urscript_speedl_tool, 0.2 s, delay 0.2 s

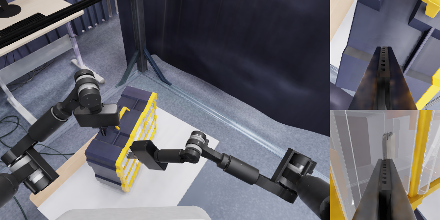R -125 838 435, -80 53 28, 50 85 -19, 0. L -221 751 488, 1 100 0, 100 -1 6, 0. Camera 1102, 1 78 62, 100 -2 0

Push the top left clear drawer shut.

speedl(in_tool([0.003, 0.015, -0.019, 0.00, 0.00, 0.00]), a=5) # right
rq_move(255) # right
speedl(in_tool([0.000, 0.000, 0.000, 0.00, 0.00, 0.00]), a=5) # left
rq_move(255) # left
